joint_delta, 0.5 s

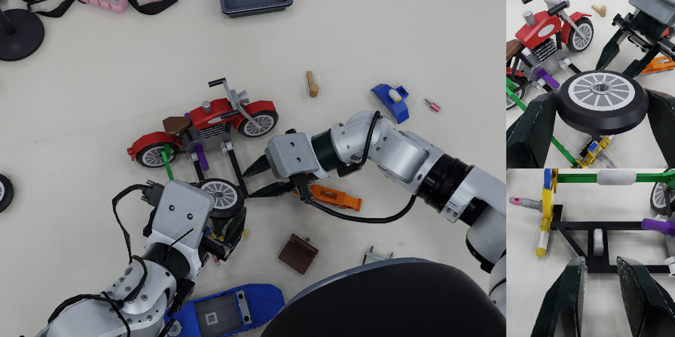R joints -41 -39 43 13 22 3 54, 279 -5 44, 2 87 -50, 99 5 12, 24. L joints -28 71 -34 -49 -79 33 25, 247 50 118, 61 -61 -51, -69 -72 3, 64. Camera 76 54 684, 33 -10 -94, -28 -96 0

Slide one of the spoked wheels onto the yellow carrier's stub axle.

R500500499500500500500499 L497502507508502500501488
